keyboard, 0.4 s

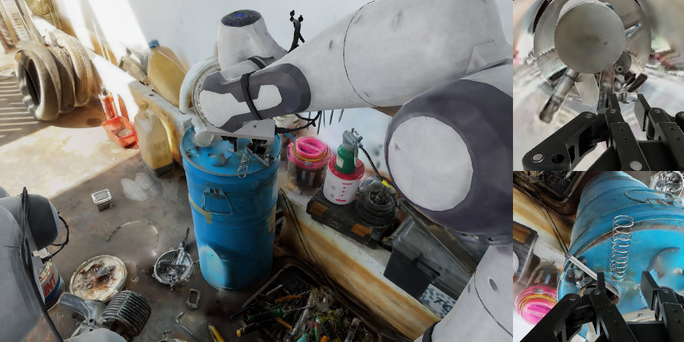R -14 538 683, 3 98 21, -99 1 12, 40. L -753 1025 616, -26 96 10, -74 -13 -66, 22. Camera 1150, 2 67 74, 100 -2 0

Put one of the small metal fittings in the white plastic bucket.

R> x1 L> f7 x22
